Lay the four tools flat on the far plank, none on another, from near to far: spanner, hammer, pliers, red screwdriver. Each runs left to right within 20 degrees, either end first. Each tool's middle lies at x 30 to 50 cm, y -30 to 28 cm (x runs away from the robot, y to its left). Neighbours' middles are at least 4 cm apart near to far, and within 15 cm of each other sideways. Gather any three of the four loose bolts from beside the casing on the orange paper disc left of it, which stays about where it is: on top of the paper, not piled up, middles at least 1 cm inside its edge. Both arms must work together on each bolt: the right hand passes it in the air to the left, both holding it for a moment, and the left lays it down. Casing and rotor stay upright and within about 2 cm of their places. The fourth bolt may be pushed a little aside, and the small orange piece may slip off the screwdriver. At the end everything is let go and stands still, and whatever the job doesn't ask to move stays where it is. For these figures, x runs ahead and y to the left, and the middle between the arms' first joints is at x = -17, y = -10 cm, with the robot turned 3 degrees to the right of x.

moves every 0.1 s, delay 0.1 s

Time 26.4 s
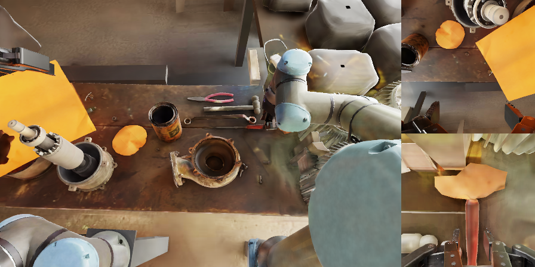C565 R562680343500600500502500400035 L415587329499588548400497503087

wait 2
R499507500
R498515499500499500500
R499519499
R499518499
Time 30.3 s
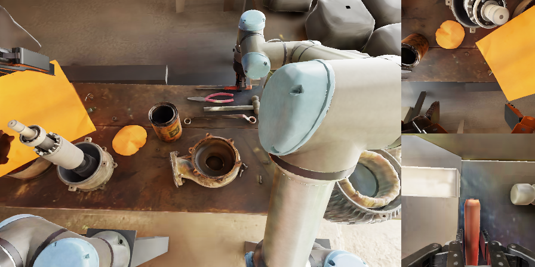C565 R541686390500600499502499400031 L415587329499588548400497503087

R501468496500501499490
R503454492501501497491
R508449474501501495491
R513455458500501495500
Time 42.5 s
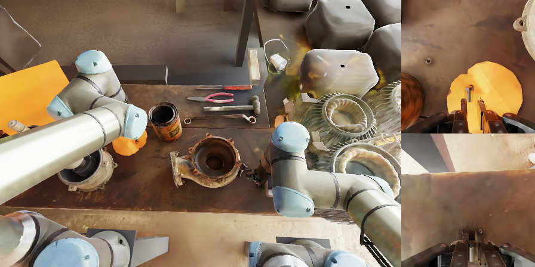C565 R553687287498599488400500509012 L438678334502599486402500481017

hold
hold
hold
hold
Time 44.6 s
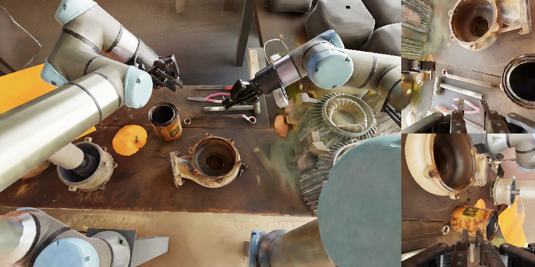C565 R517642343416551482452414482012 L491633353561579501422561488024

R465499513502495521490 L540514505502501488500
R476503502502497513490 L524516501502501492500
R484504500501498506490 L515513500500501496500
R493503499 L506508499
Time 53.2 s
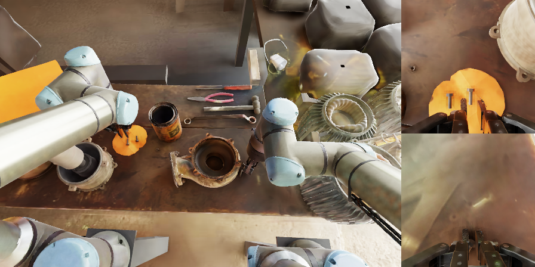C565 R543687301491598485450482415012 L431678331505596474402500482017

R510467506 L508468505502499495507
R514454508 L512455508504499492506
R505443522499502508490 L522442512506498489506
R494442533497503516490 L530440515506499489500
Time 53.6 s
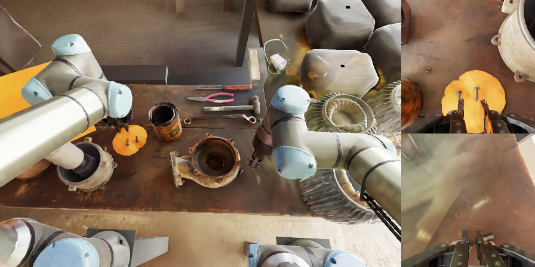C565 R547672304489598484450481416012 L435663333513597478402509481024

R478448548495505526490 L543444518506498488500
R470456552494505529490 L551450519506498488500
R463465556493506532490 L559460520506498488500
R460468556493506532490 L563466521506499488500
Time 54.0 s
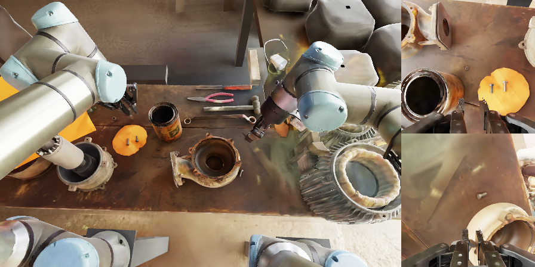C565 R537654322455587479455458421012 L452644340528595486405525479024

R458471556493506531490 L566471522506499488500
R457471555493506530490 L566473522505498488500
R456477546493506530490 L567476522505498489500
R454483537493506531490 L567479521505499490500
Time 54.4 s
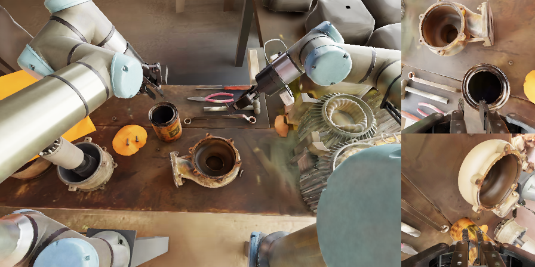C565 R521644342424561477471436429012 L476634348542591494411540480024

R461494520494505527490 L563489518505499490500
R468499510495504522490 L558498516505499489500
R480503500498502513490 L545511510504498490500
R485503499499501507490 L534518506504499492500
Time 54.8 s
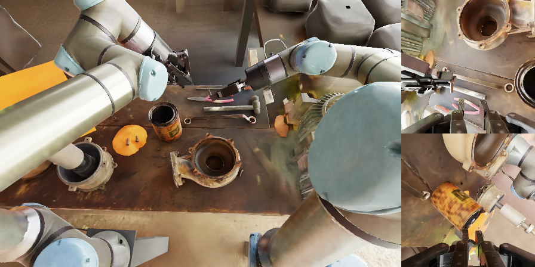C565 R509643347408534479488425434012 L497632354554584501417553482024

R494502498 L519518502502499495500
R497502499 L512514501
L505507500
L503504500
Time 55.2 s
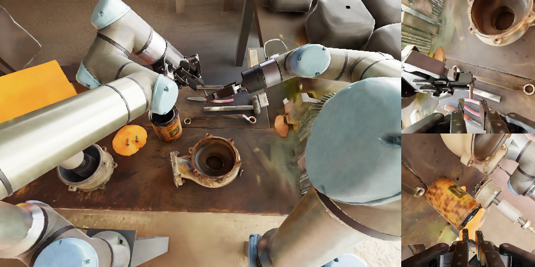C565 R507643347408533479489425434012 L502637355557582503420557482024

hold
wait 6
L505506499
L510512498
L511516498
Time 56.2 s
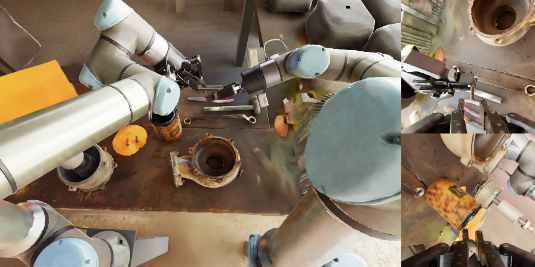C565 R507643347408533479489425435012 L504639355558582503420557482024

L509515499
L504509500500500500476
L501504500500500500476
L499500500500500500478
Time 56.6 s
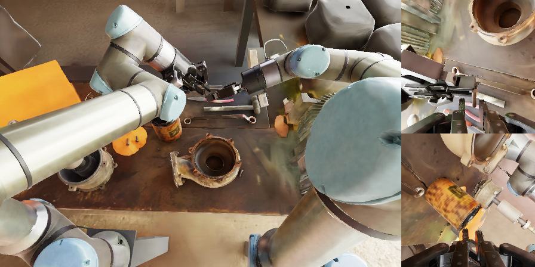C565 R507643347408533479489425435012 L506643355557582503420557482006

L500499499500500500493
L500499499500500500495
L500499499500500500495
L500499500500500500495
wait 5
R500500500500500500514
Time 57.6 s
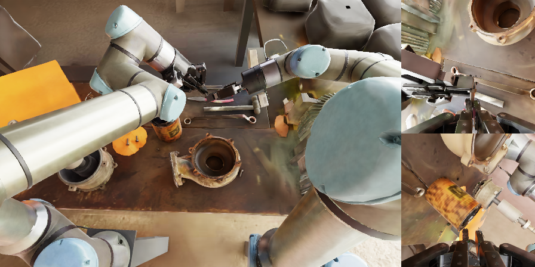C565 R507643347408533479489425435012 L506643355557582503420557482005

R500499500500500500509
R505498499500500500509
R510497498
R520492498 L494498503500501502495
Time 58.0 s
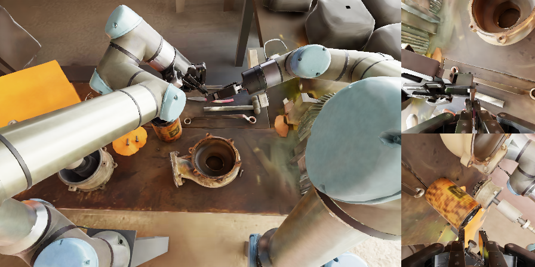C565 R509643346408532479489425435020 L506643355557582503420557482005

R526488497 L489497506499501504495
R535483497 L468497508499501507495
R538481496 L451498506498500508495
R535482497 L433500501498500510495
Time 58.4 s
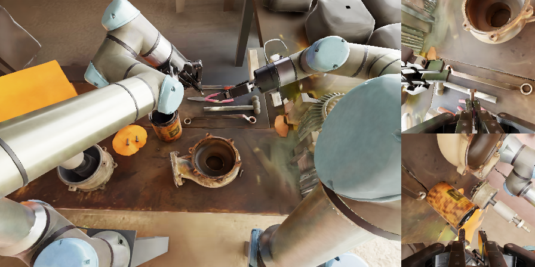C565 R520638345408532479489425435020 L497642356551586500416550482005

R529485497 L428502498497500511495
R519490498 L425507492497501512495
R513492499 L425511489496501513495
R505496499 L428518481497501513495
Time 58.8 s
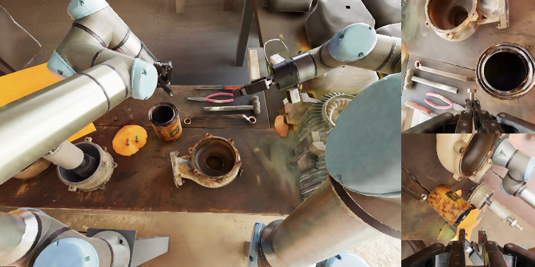C565 R528634344408532479489425435020 L471644354538592497409537481005

R503497500 L430523477496501513495
L436532473496501513495
L440538473496501514495
L452551475496501515495
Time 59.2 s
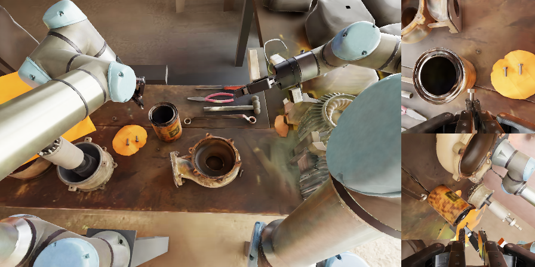C565 R529634344408532479489425435020 L450652347524597492404522481005

L461559480496501514495
L474560487496501512495
L481556491497500509495
L490544495498500507495
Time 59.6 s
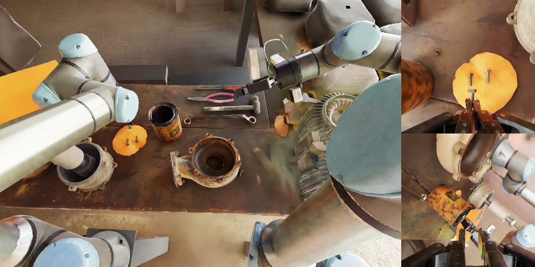C565 R529634344408532479489425435020 L436672340508599488402506481005

L493537496499500505495
L496524497
L496518497
L498509498
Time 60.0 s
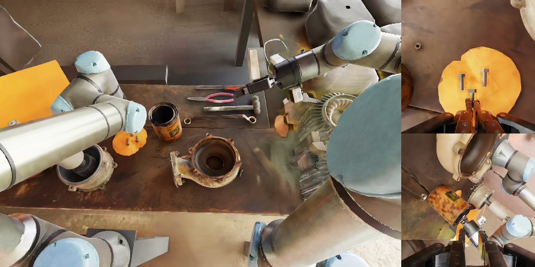C565 R529634344408532479489425435020 L434684339503599487402500481005

L498505499
L498502499
L498502499
L499502499
L499502499
hold
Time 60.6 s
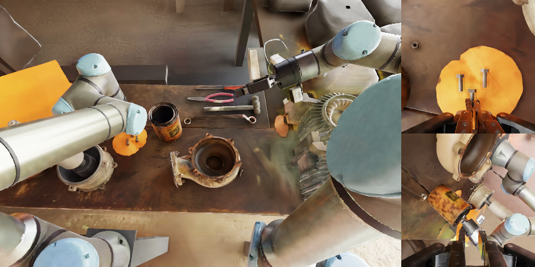C565 R529634344408532479489425435020 L434685339502599486402500481005

hold
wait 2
L500500500500500500514
L500500500500500500512
L500494500500500500512
